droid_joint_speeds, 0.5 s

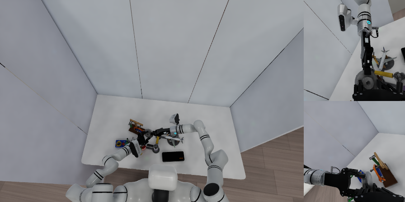R joints 45 105 -99 -44 -76 -74 132, 374 30 187, 0 90 -44, 67 -33 -66, 14. L joints 3 -96 122 112 135 27 -124, 356 69 185, 61 -61 -50, -77 -31 -56, 44. Camera 27 21 1349, 46 1 -89, 1 -100 -1

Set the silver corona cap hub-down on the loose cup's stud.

[-0.88, 0.17, 0.01, -0.77, -0.05, 0.28, -0.40, 1.00, 0.17, 0.63, 0.20, 0.18, -0.51, -0.48, 0.18, 0.29]
